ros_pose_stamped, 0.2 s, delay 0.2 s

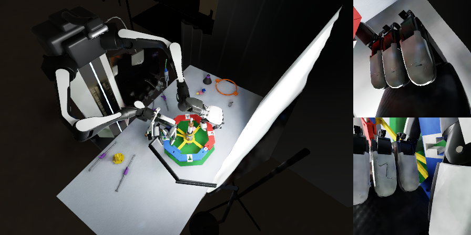R 465 -5 97, 34 -35 -87, -70 -72 1, 31, tips 39 95 68, 40 40 73, 23 74 8, 39 72 -5, 53 72 -17. L 583 221 98, 36 -34 -87, 69 72 1, 30, tips 30 -100 72, 31 -44 74, 20 -74 9, 32 -73 -5, 47 -73 -20. Camera 792 -290 1024, -36 40 -84, 74 67 0
right_pose: {position: {x: 0.4653, y: -0.0053, z: 0.0970}, orientation: {x: 0.897, y: -0.364, z: 0.230, w: 0.100}}
right_gripper: {position: 0.0306}
right_thumb: {thumb_x: 0.0391, thumb_y: 0.0955, thumb_z: 0.0676}
right_index: {index_x: 0.0400, index_y: 0.0398, index_z: 0.0733}
right_middle: {middle_x: 0.0233, middle_y: 0.0737, middle_z: 0.0081}
right_ring: {ring_x: 0.0387, ring_y: 0.0719, ring_z: -0.0049}
right_little: {little_x: 0.0526, little_y: 0.0723, little_z: -0.0168}
left_pose: {position: {x: 0.5831, y: 0.2211, z: 0.0976}, orientation: {x: 0.362, y: 0.896, z: -0.093, w: 0.238}}
left_gripper: {position: 0.0299}
left_thumb: {thumb_x: 0.0302, thumb_y: -0.1002, thumb_z: 0.0716}
left_index: {index_x: 0.0308, index_y: -0.0437, index_z: 0.0745}
left_middle: {middle_x: 0.0195, middle_y: -0.0738, middle_z: 0.0089}
left_ring: {ring_x: 0.0322, ring_y: -0.0729, ring_z: -0.0046}
left_little: {little_x: 0.0473, little_y: -0.0727, little_z: -0.0199}

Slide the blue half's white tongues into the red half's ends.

right_pose: {position: {x: 0.4649, y: -0.0030, z: 0.0970}, orientation: {x: 0.896, y: -0.364, z: 0.231, w: 0.104}}
right_gripper: {position: 0.0000}
right_thumb: {thumb_x: 0.0392, thumb_y: 0.0956, thumb_z: 0.0676}
right_index: {index_x: 0.0400, index_y: 0.0397, index_z: 0.0733}
left_pose: {position: {x: 0.5832, y: 0.2212, z: 0.0976}, orientation: {x: 0.363, y: 0.896, z: -0.092, w: 0.238}}
left_gripper: {position: 0.0000}
left_thumb: {thumb_x: 0.0302, thumb_y: -0.1003, thumb_z: 0.0716}
left_index: {index_x: 0.0308, index_y: -0.0438, index_z: 0.0744}
left_ring: {ring_x: 0.0321, ring_y: -0.0729, ring_z: -0.0047}
